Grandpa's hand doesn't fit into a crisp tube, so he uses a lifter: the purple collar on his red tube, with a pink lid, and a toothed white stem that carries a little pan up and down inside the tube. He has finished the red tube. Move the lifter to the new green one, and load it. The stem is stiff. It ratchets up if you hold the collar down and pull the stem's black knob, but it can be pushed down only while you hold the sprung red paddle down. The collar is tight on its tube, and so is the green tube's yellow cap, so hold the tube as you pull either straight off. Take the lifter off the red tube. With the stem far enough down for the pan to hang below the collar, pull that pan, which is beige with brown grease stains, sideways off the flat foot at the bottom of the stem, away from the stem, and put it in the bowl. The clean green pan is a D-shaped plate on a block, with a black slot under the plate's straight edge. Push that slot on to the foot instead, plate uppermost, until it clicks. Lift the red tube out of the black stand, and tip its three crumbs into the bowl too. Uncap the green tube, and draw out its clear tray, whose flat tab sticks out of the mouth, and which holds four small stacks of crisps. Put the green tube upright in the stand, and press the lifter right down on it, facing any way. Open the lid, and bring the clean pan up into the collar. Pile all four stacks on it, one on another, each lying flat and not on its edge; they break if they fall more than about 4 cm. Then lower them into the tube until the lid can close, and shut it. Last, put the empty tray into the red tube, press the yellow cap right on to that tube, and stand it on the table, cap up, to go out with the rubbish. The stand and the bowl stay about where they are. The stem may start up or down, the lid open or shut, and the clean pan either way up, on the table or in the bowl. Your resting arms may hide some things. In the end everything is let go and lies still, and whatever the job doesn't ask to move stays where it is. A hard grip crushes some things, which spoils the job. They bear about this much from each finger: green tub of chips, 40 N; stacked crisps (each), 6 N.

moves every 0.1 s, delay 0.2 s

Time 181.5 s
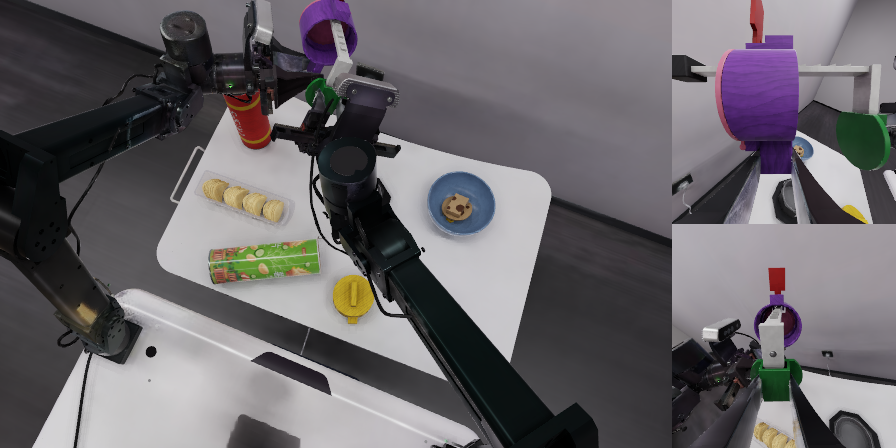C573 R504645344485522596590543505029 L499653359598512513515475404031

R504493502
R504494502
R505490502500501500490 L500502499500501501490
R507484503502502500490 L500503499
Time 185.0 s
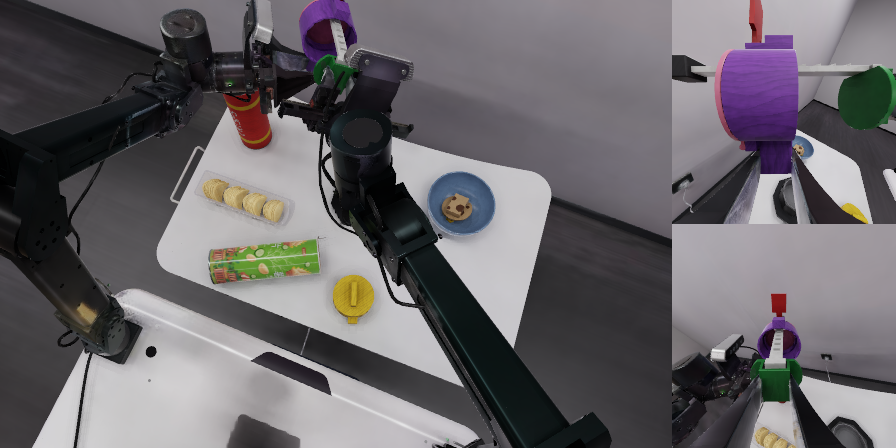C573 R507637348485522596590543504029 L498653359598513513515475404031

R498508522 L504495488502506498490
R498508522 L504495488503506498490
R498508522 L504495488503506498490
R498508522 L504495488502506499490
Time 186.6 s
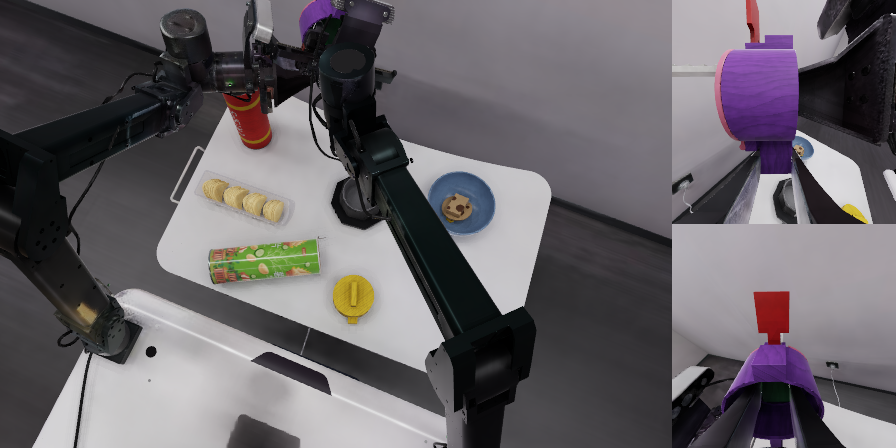C573 R503643371484522596590543505029 L499653359598512513515475404031

R501499498500500500505
R502499498
R502499498
R502500498
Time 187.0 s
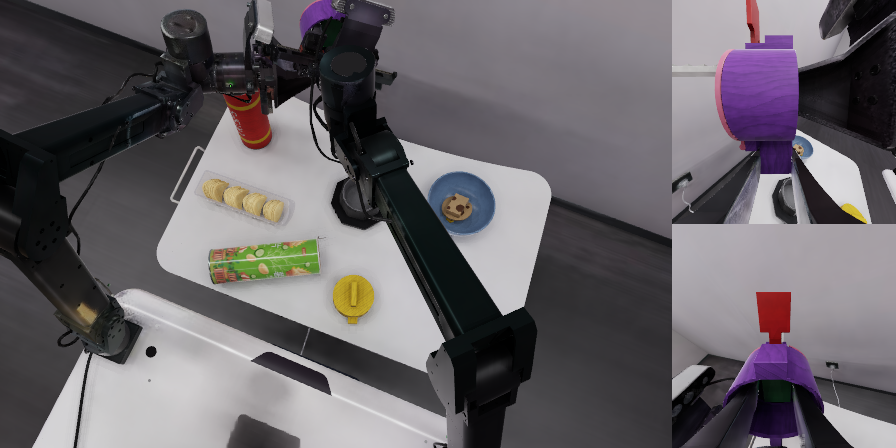C573 R503644371484522596590543505036 L499653359598513512515474405031

R502500498
R502499498 L500498499
R502499498 L500498499
R502499498 L500498499
R502499498 L501498500
R502499498 L501498500
R502499498 L501498499
R503498491 L500498500
R504497484
R503494478
R501493476
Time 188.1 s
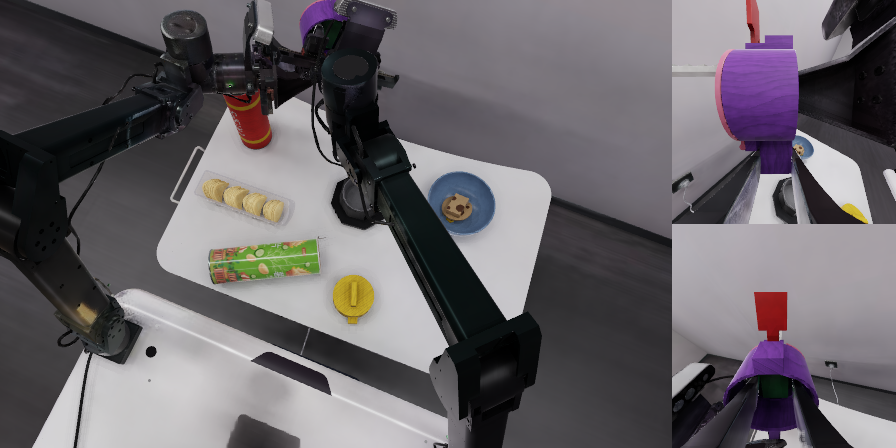C573 R505643369485523596590542504036 L499653359598513513516475404031

R498496484
R499497487500500500514
R500500486499500500514
R499499485499499500507
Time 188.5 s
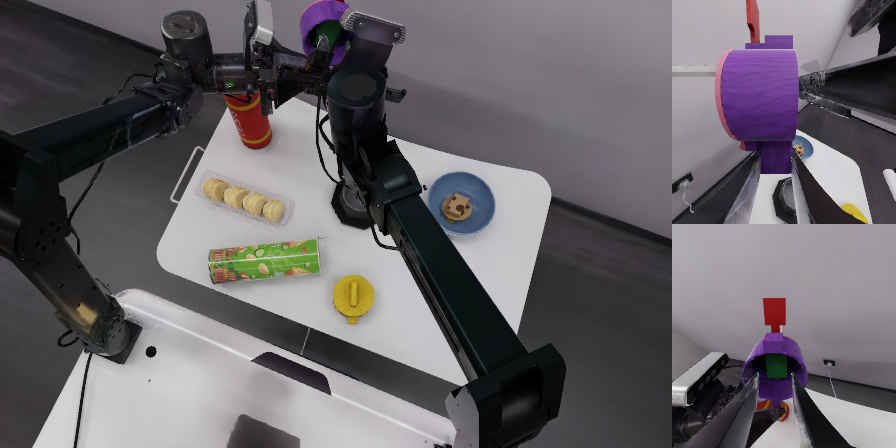C573 R506641362485522596590543504039 L499653359598513512515475404031

R499498487
R498500490
R498501491
R498501492
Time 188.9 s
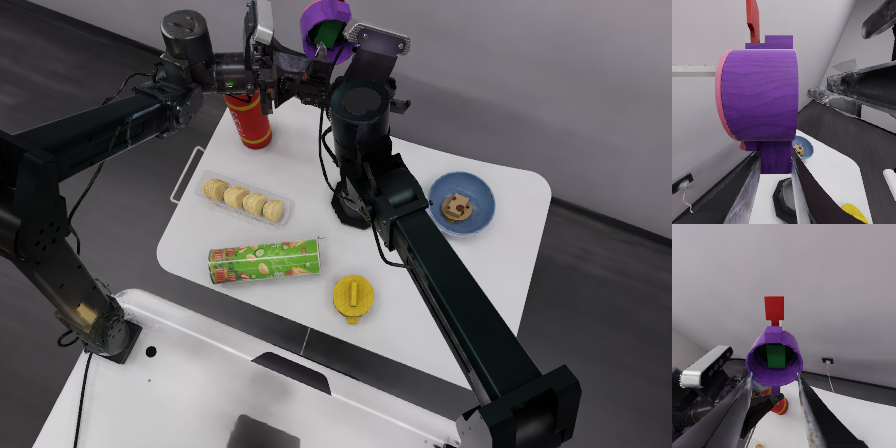C573 R507639357485522596590543504049 L499653359598512512515475404031

R498500492
R498500492
R498501494
R498502497
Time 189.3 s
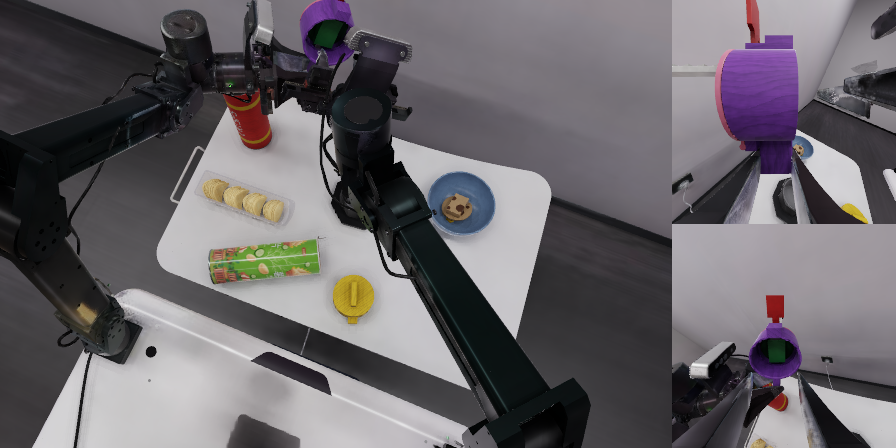C573 R507639354485522596590542504049 L499653359598512512515475404031

R497502499
R497502499
R497502499
R497502499
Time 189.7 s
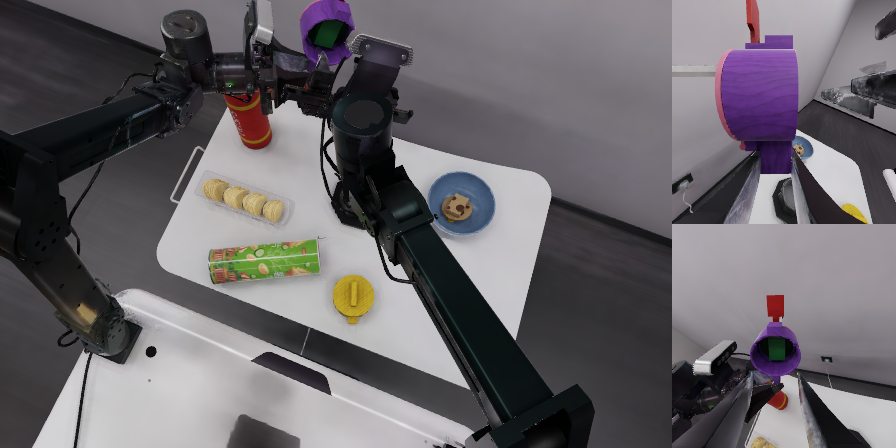C573 R507639353485522596590542504049 L499653359598512512515475404031

R497502499
R497502500
R498502500
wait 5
R496513491494503502506
R493525482488507504506
R494524483488506504500
R496524483488507504512
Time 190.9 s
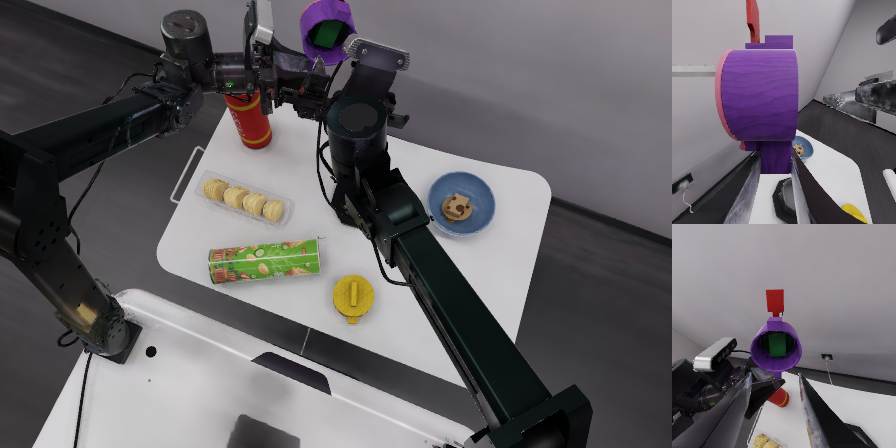C573 R506641351486526596590544501053 L499653359598512512515475404031

R496527480487509505512
R495524482489507504506
R495525482488508505500
R496527480487510506500
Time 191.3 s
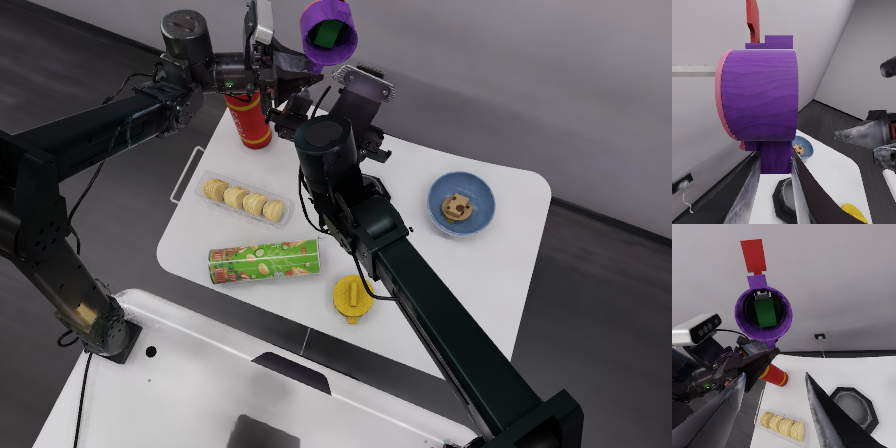C573 R502651343492540592587548487066 L499653359598512512515475404031

R495524483489508504500
R494527483488508504500
R493529481487510505500
R494524483489508504500
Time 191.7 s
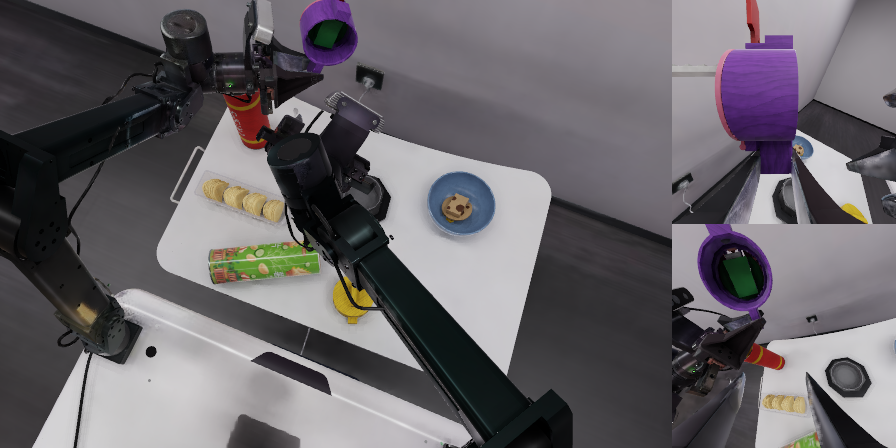C573 R500660336497552586581551472066 L499653359598512512515475404031

R494526483488508504506
R493528482487510505506
R494524484489508503500
R494526483488509503510
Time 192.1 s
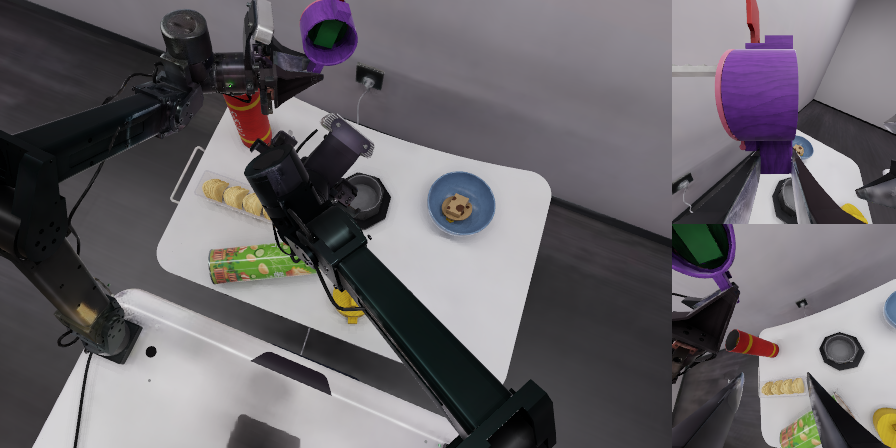C573 R496669329501563578574552457070 L499653359598512512515475404031

R493527482486511505510
R494523484489508503506
R494525483488508504500
R491526482486510506500
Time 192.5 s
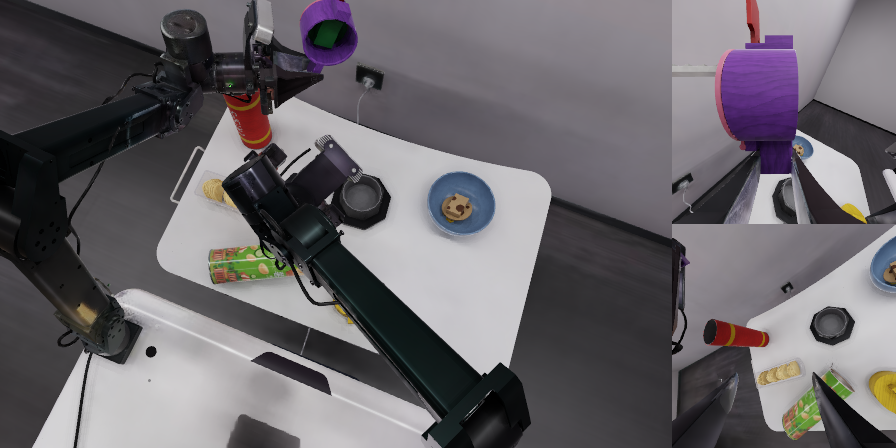C573 R492678322505574567566548442081 L499653359598512512515475404031

R487532478483511507500
R487534476482511507500
R488531478482512507506
R489530479482512508506
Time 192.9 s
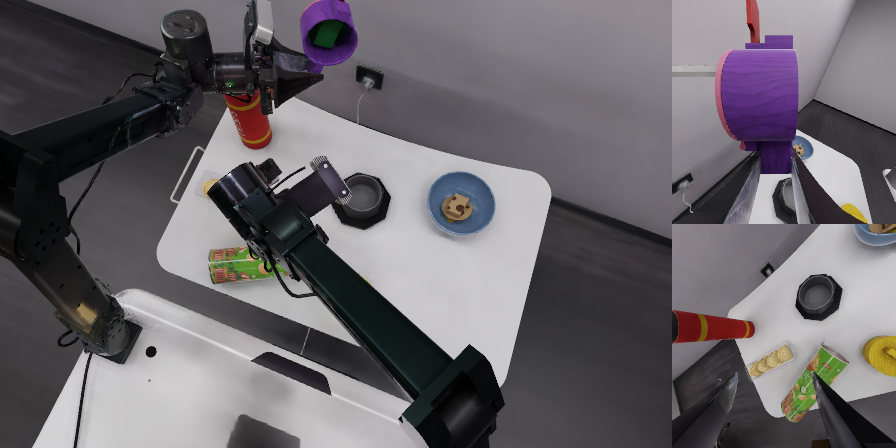C573 R487687315505584554554543428082 L499653359598512512515475404031

R489529479483512508500
R489528480483512507500
R489526482482512507500
R490524483483511507500
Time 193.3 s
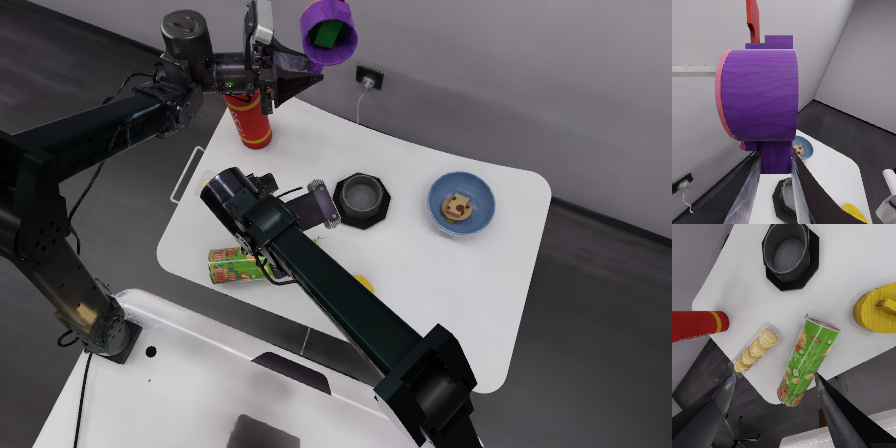C573 R481698308501594535538532413087 L499653359598512512515475404031

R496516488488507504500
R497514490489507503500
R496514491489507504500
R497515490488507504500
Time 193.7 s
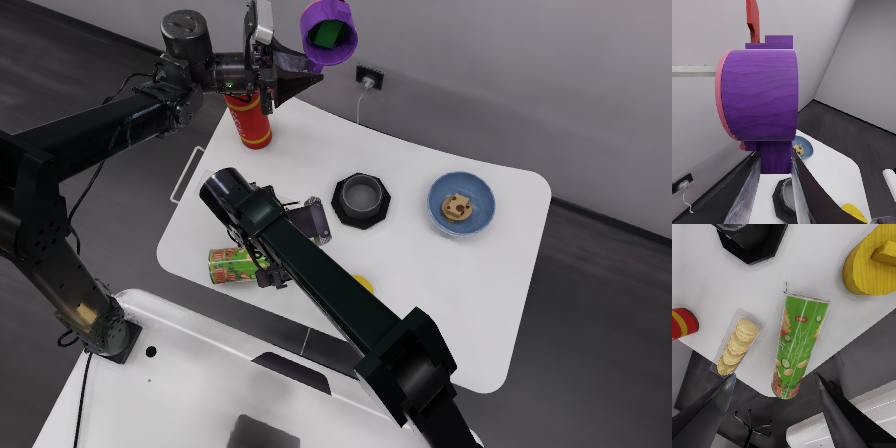C573 R475704303495598520524520405087 L499653359598512512515475404031

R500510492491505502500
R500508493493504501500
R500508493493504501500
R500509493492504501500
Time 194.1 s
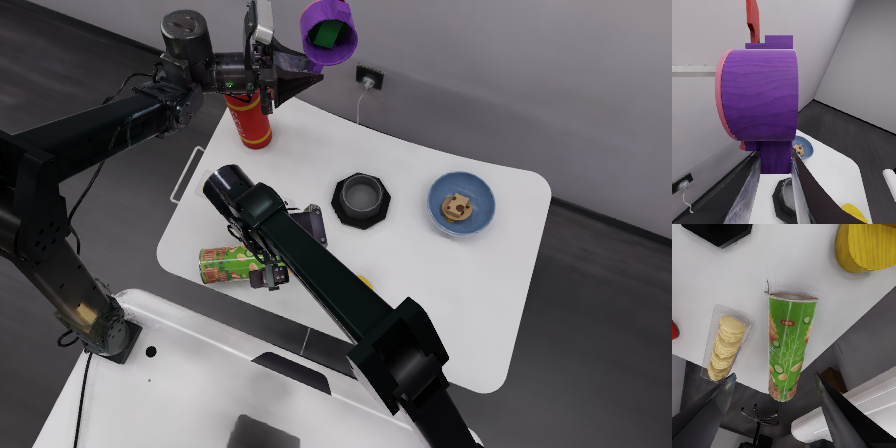C573 R473708301491599511516512402087 L499653359598512512515475404031

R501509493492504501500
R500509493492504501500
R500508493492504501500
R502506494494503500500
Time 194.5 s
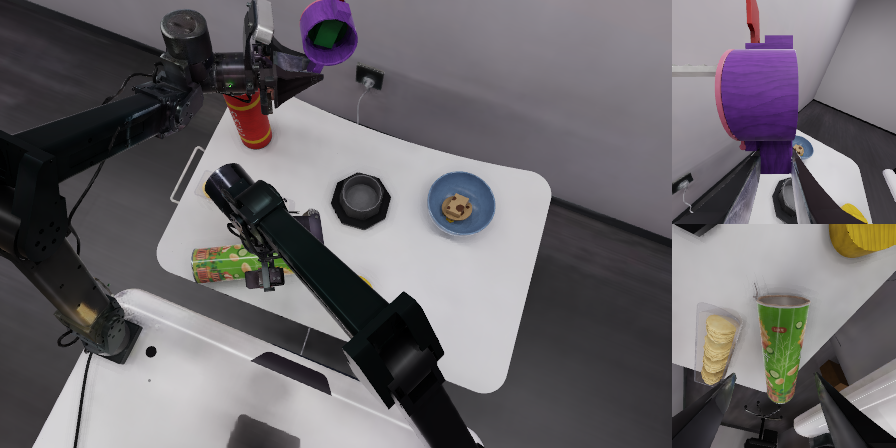C573 R471710299487599505511506401087 L499653359598512512515475404031

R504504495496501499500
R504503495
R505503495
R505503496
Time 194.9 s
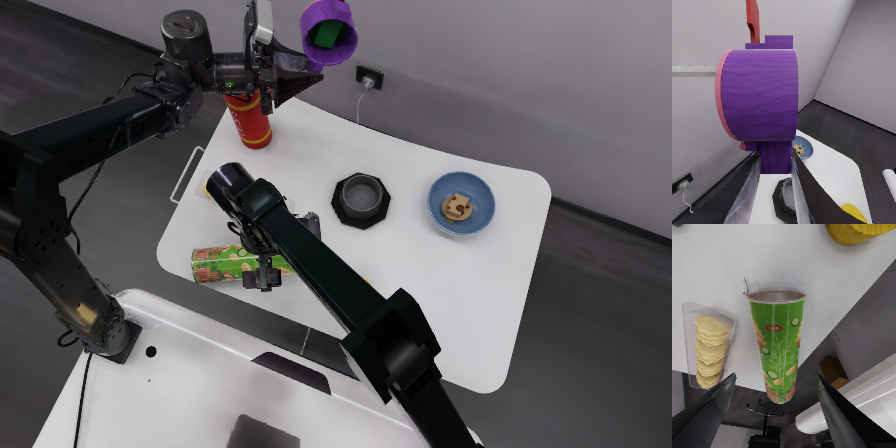C573 R470711299486599502509503400087 L499653359598512512515475404031

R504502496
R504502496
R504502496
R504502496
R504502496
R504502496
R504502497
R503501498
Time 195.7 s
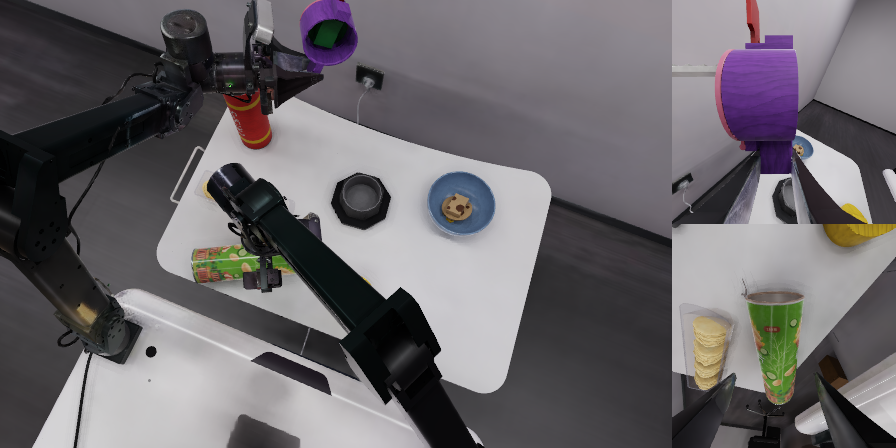C573 R470711298486599501509502400087 L499653359598512512515475404031

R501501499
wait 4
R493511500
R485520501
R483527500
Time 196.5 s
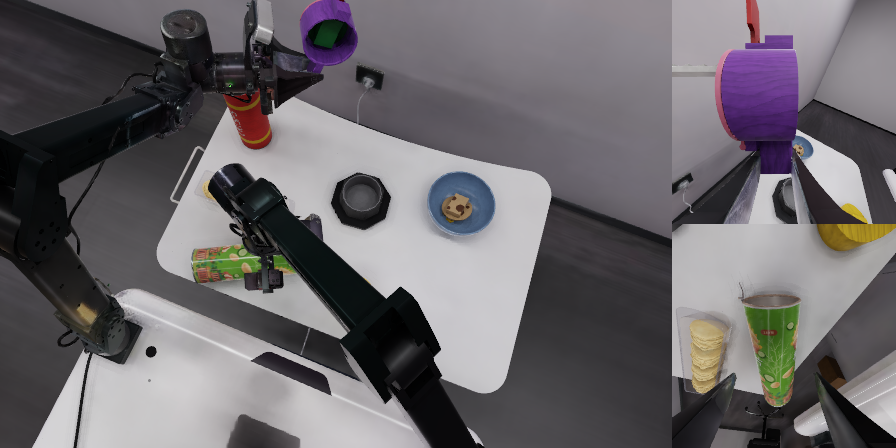C573 R471712298487599500508501400087 L499653359598512512515475404031

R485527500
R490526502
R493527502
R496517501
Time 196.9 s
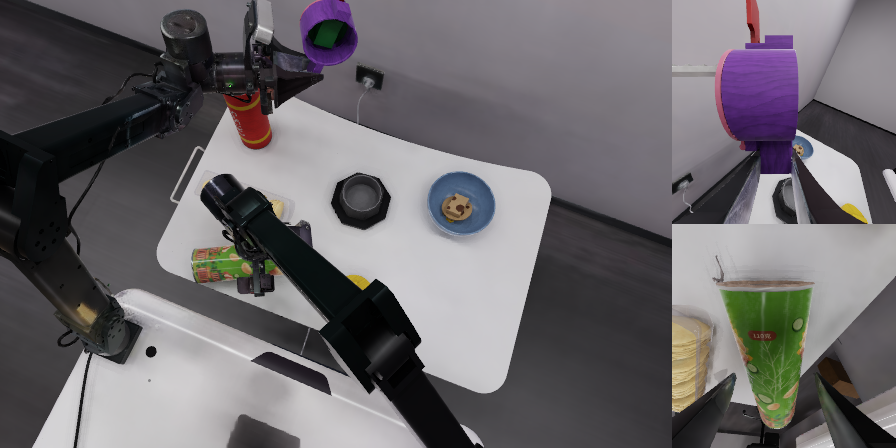C573 R466722298487599499509500400087 L499653359598512512515475404031

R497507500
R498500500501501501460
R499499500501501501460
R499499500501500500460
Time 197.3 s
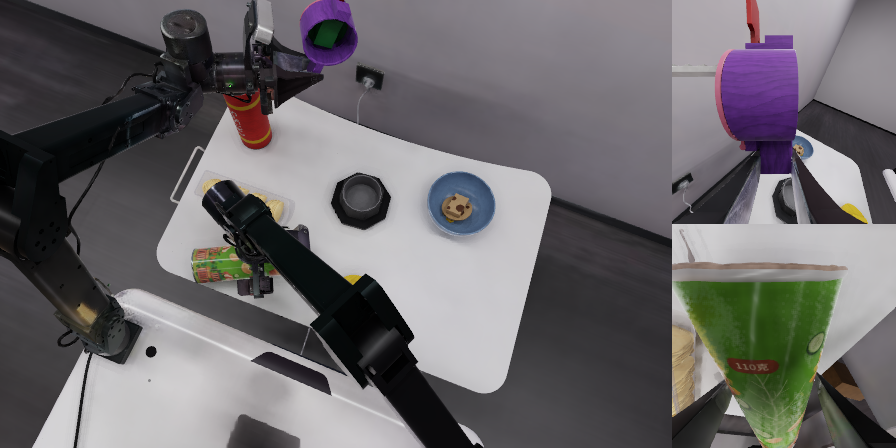C573 R465728298487599499509500400080 L499653359598512512515475404031

R499498500501500500460
R499497500501500500460
R499497500501500500460
R499498500
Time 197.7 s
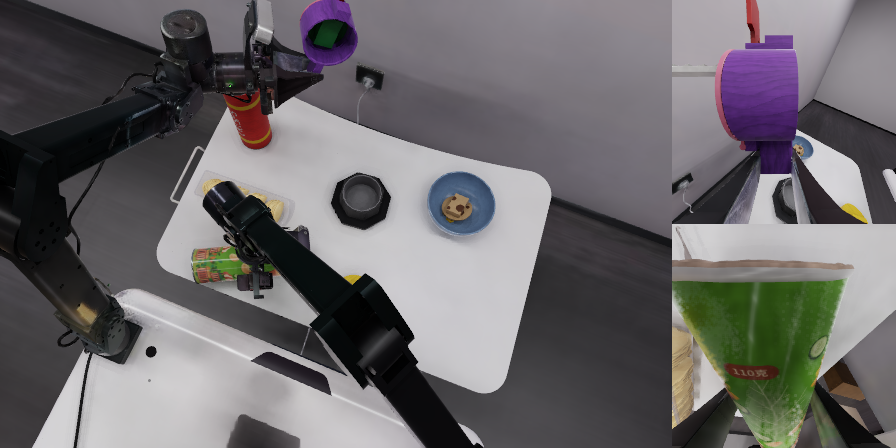C573 R465728298487599499508500400068 L499653359598512512515475404031

R499498500
R499497500
R499497500
R499497501
R499497501
R501474502
R503451502502499498490
R513450511506495492490
R523461518509491486490
R531476519509489482490
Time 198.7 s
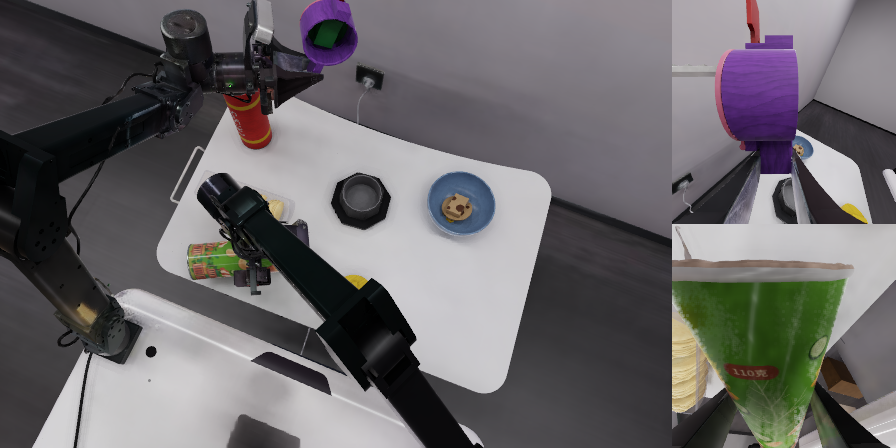C573 R465719299488599500509501400068 L499653359598512512515475404031

R535483518508489480490
R535484516509489480490
R535482515510489481490
R534480514511489482490
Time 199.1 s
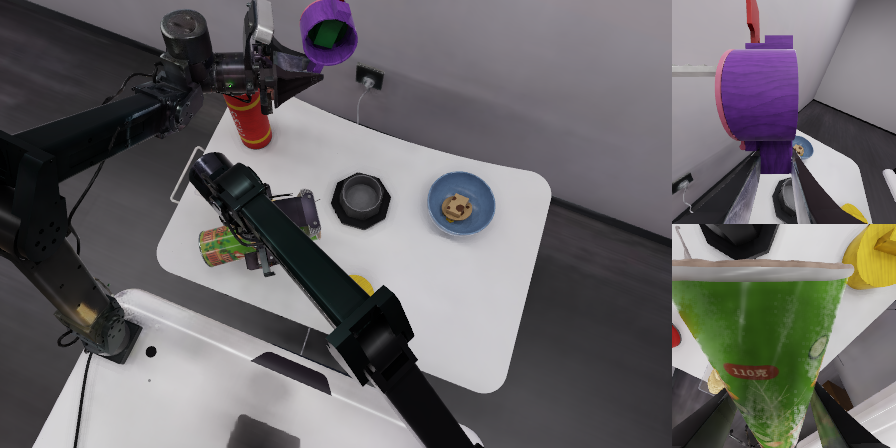C573 R475709307507599511523509403068 L499653359598512512515475404031

R534476516512489482490
R533476517513489482490
R533477516513489482490
R533477516513489482490
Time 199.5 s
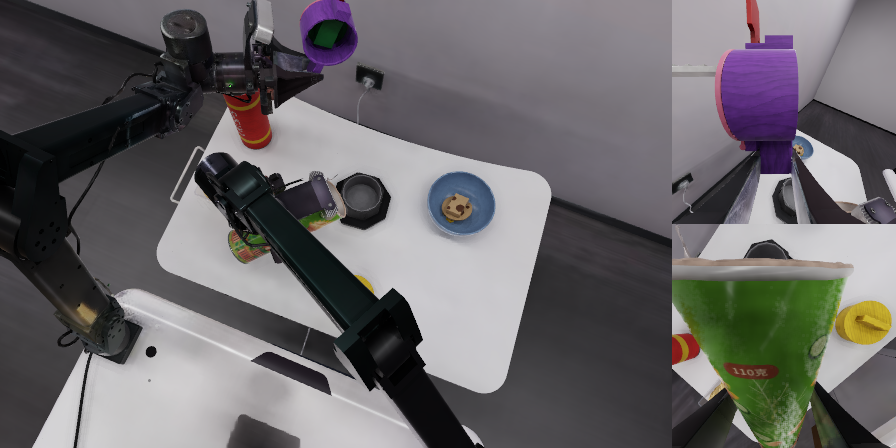C573 R488703312526593525539513409068 L499653359598512512515475404031

R532477517513490482490
R531478518514490482490
R530478518514490482490
R529479520514490482490
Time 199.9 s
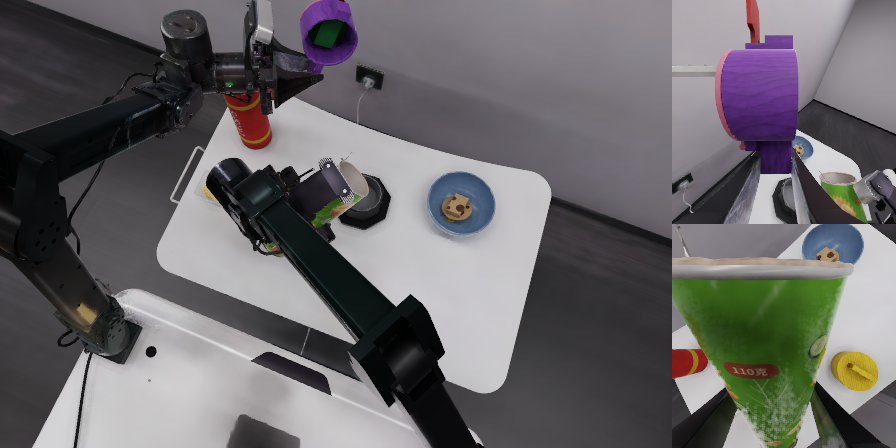C573 R501697316540582540554514417068 L499653359598512512515475404031

R528479521514490482490
R527481522514490482490
R526481523515490482490
R524482526515491481490
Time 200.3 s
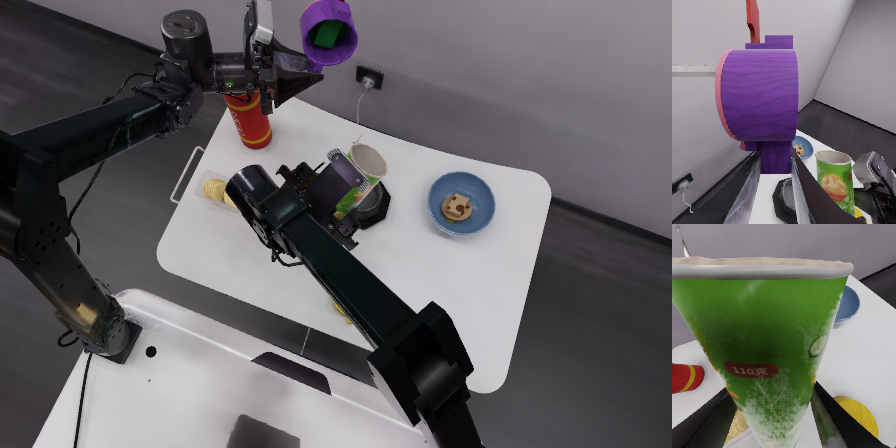C573 R512693323549566556568511427068 L499653359598512512515475404031

R521483528515492482490
R513485520511495488490
R510487517510496490490
R510489515509496491490
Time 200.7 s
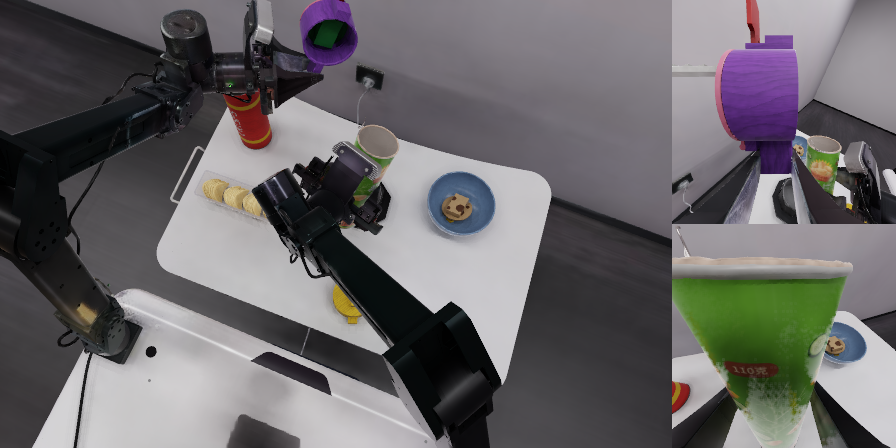C573 R520690331553548570578505438068 L499653359598512512515475404031

R511490516509497491490
R509489514508498492490
R505490508506500495490
R503497503504501498490
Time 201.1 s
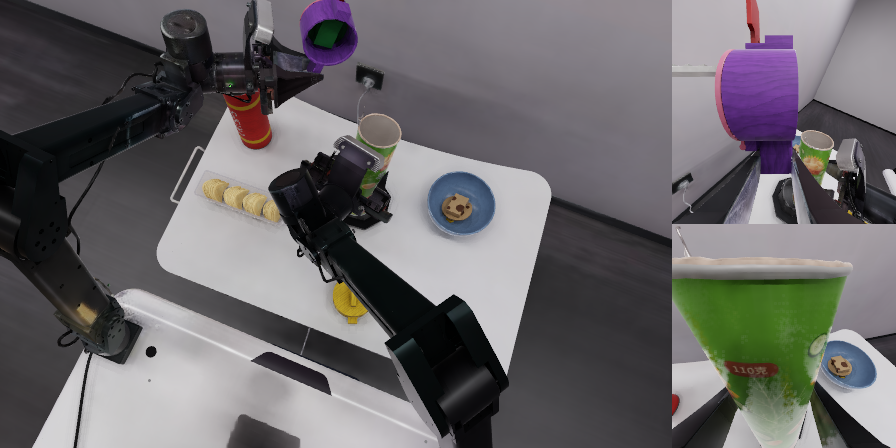C573 R523689337552537577583501444068 L499653359598512512515475404031

R503501500503501499490
R503503500
R503503501502502500490
R502504501502502500490
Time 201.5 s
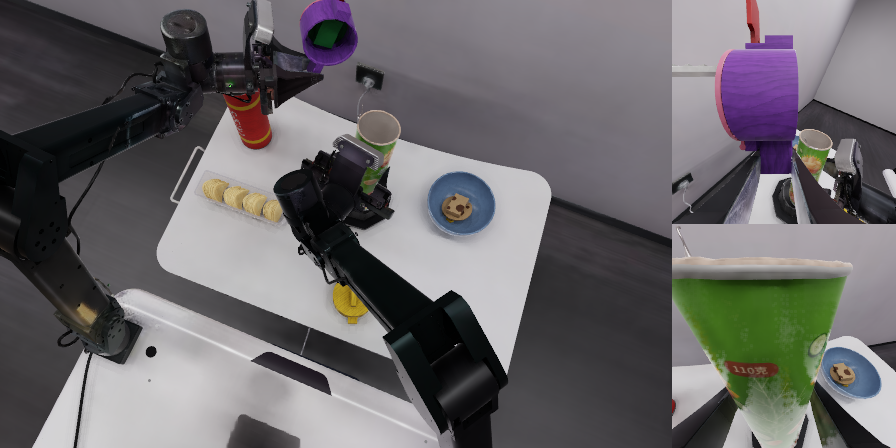C573 R524689339551533579584500445068 L499653359598512512515475404031

R502502501502502500490
R502498501503502501490
R502496500503502501490
R502495500503502501490
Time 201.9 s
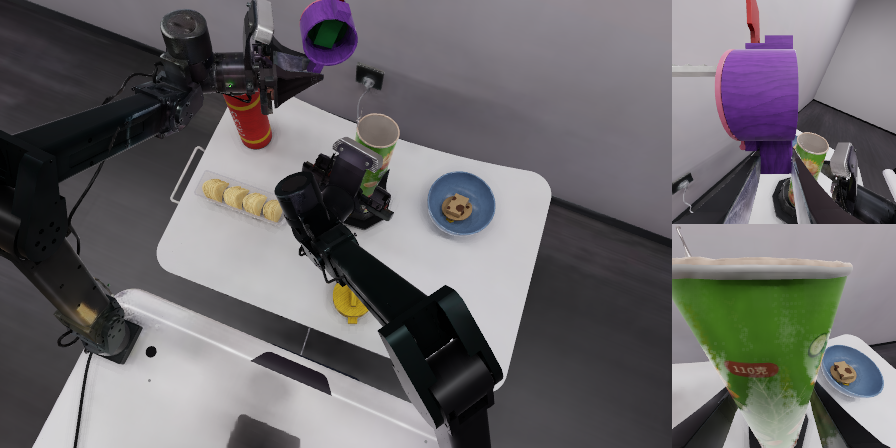C573 R524692339552534579584499445068 L499653359598512512515475404031

R502495500503502500490
R502495500503502500490
R502495500503502500490
R502496500503502500490
R502496500503502500490
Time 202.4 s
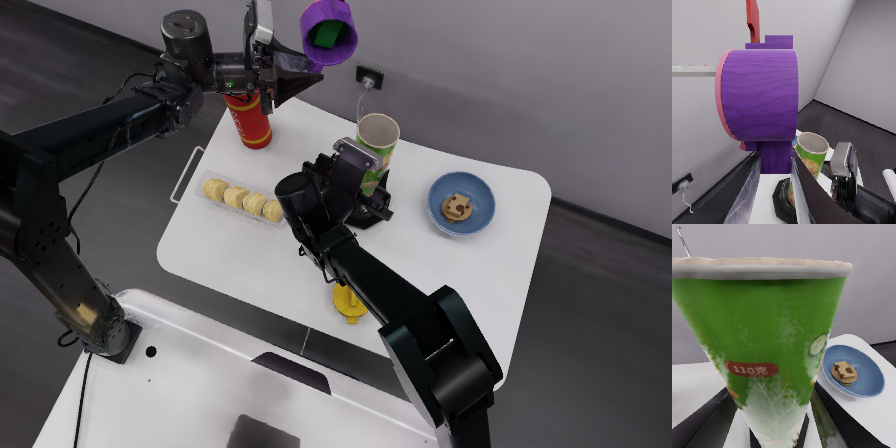C573 R524692339552534579584500445068 L499653359598512512515475404031

R502496500
R502496500
R502496500
R502497499
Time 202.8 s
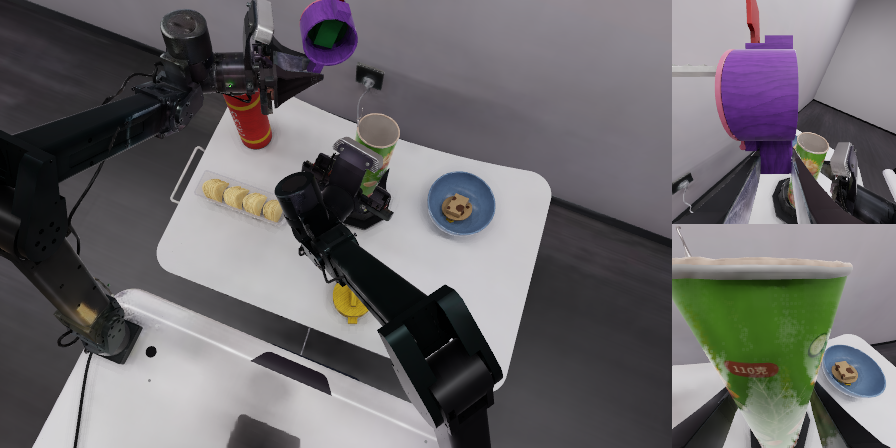C573 R524692339552533579584501445068 L499653359598512512515475404031

R502497499
R501497500
R501496500
R501496500
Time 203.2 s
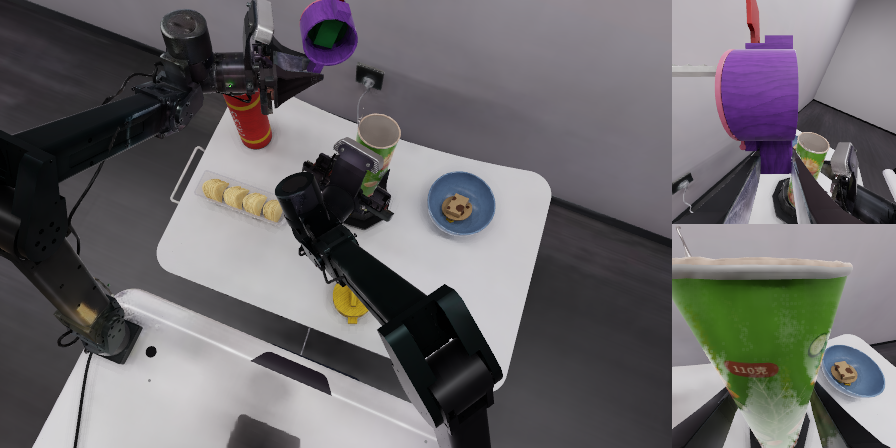C573 R524692339552533579583501445068 L499653359598512512515475404031

R501497501501501501490
R502497503501501503490
R501501503501501503490
R500506502
R499510501
R499511501
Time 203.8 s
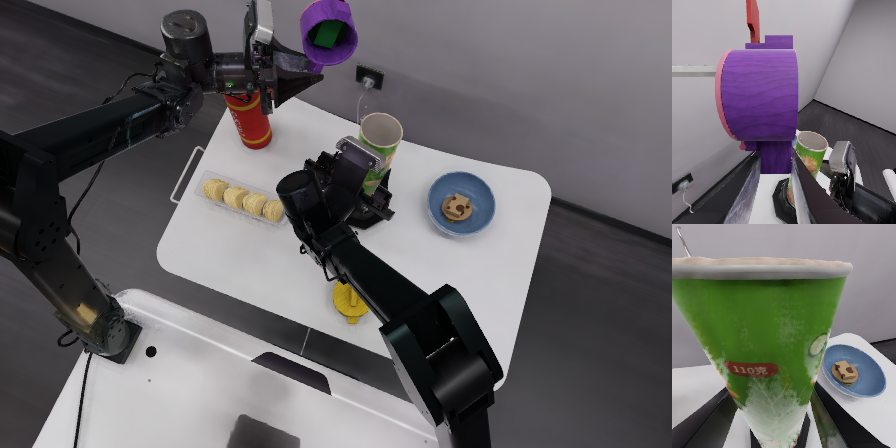C573 R525692339552534578583502444068 L499653359598512512515475404031

R501509503
R502509505
R502508507498497501490
R502508508498497501490
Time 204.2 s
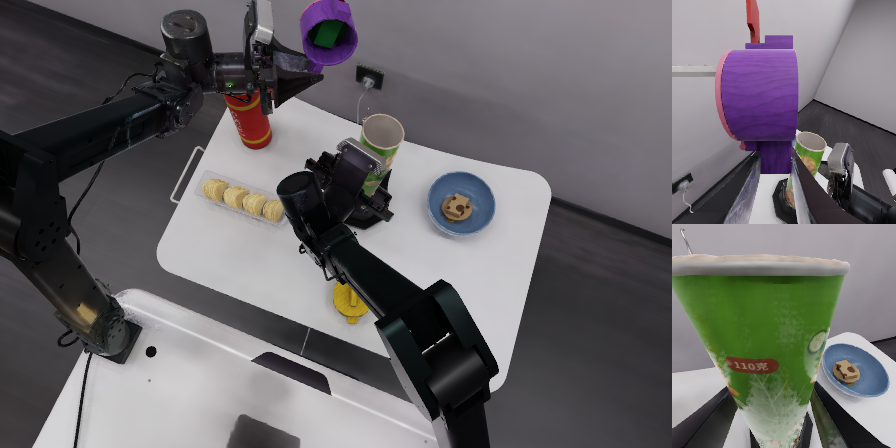C573 R525693340554531578582503442068 L499653359598512512515475404031

R497506500504498498490
R494504494509499495490
R491505490512500493490
R490506489511499492490
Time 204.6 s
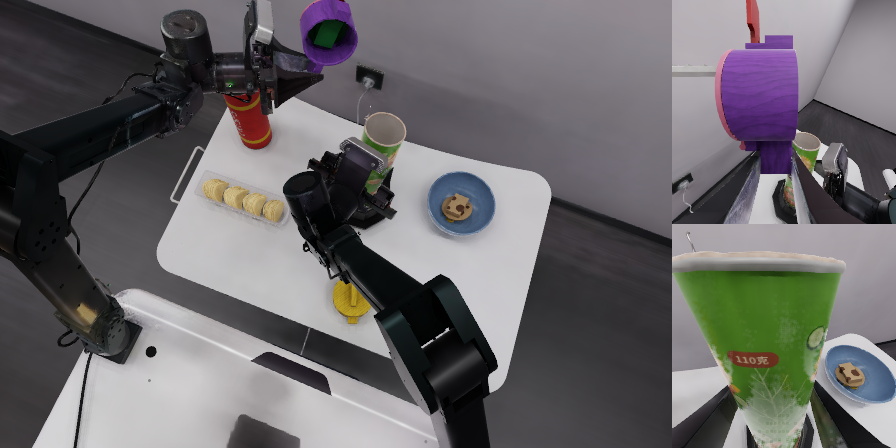C573 R526695341553529580583503444068 L499653359598512512515475404031

R492509493507498495490
R494509496503498498490
R496504498
R497505498
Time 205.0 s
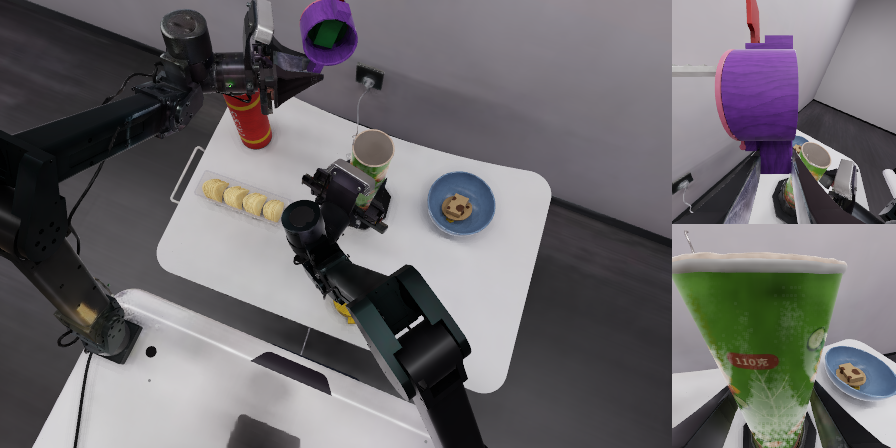C573 R524698338555515582583503444068 L499653359598512512515475404031

R497507499
R497508499
R497508499
R498508499
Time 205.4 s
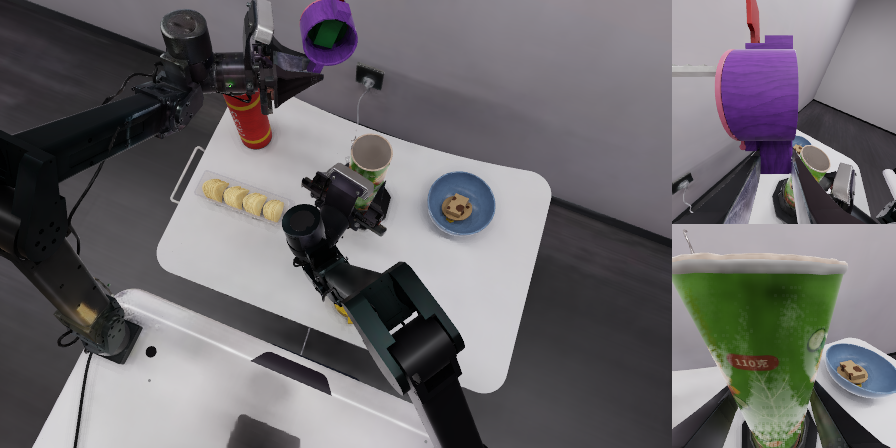C573 R523700337555515582583503444068 L499653359598512512515475404031

R498509500
R498510501
R498509501
R498509501498497501490
